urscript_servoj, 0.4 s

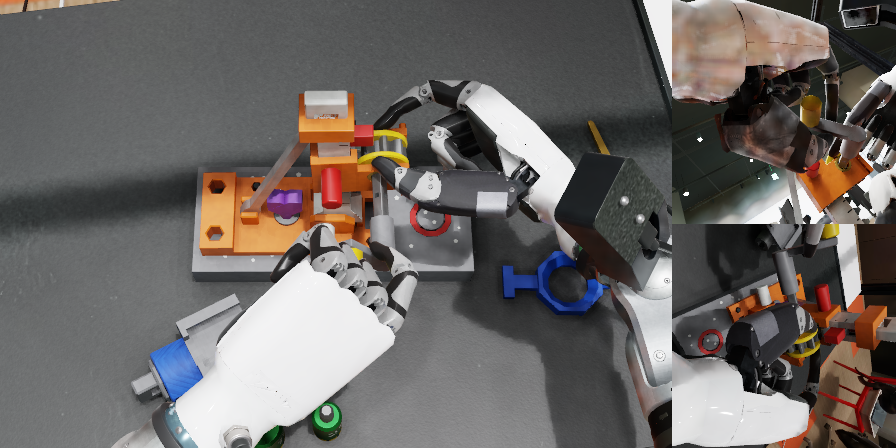R joints -31 -15 -2 33 -3 -8 29, 405 -38 159, 18 97 -18, 98 -18 1, 22, tips 11 86 182, 0 124 182, -11 82 116, -28 85 117, -46 87 119. L joints -47 46 -94 3 65 47 46, 328 -17 160, 83 -44 -36, 12 75 -65, 10, tips 6 -89 181, -4 -117 177, -16 -83 118, -33 -83 117, -51 -87 118. Camera 94 36 769, 39 -5 -92, -14 -99 0
servoj([-0.5434, -0.2627, -0.0321, 0.5780, -0.0437, -0.1441, 0.5036]) # right
rq_move(195) # right
set_thumb([0.011, 0.086, 0.182]) # right
set_index([0.000, 0.124, 0.182]) # right
set_middle([-0.011, 0.082, 0.116]) # right
set_ring([-0.028, 0.085, 0.117]) # right
set_little([-0.046, 0.087, 0.119]) # right
servoj([-0.8153, 0.8035, -1.6393, 0.0476, 1.1426, 0.8245, 0.8054]) # left
rq_move(228) # left
set_thumb([0.006, -0.089, 0.181]) # left
set_index([-0.004, -0.117, 0.177]) # left
set_middle([-0.016, -0.083, 0.118]) # left
set_ring([-0.033, -0.083, 0.117]) # left
set_little([-0.051, -0.087, 0.118]) # left

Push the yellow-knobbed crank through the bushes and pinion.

servoj([-0.5144, -0.2493, -0.0326, 0.5333, -0.0563, -0.1408, 0.4557]) # right
rq_move(255) # right
set_index([0.000, 0.123, 0.182]) # right
servoj([-0.8182, 0.8073, -1.6388, 0.0491, 1.1350, 0.8069, 0.8105]) # left
rq_move(255) # left
set_thumb([0.006, -0.088, 0.181]) # left
